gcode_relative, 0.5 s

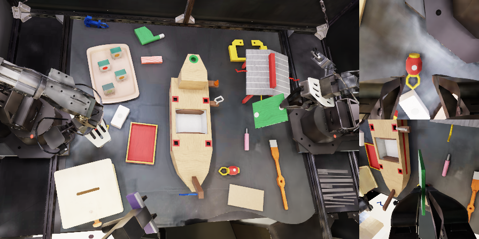R 4 -230 224, 5 53 -85, -1 -85 -53, 5. L -18 307 63, 7 7 -99, 79 60 10, 36. Camera -255 197 861, 31 -18 -93, -4 -98 18

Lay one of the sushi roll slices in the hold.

T1 G91 G1 X0.0 Y0.0 Z0.0 A0.0 B0.0 C0.0 S0.0
T2 G91 G1 X25.2 Y-1.5 Z9.4 A-1.1 B-9.9 C18.0 S45.3
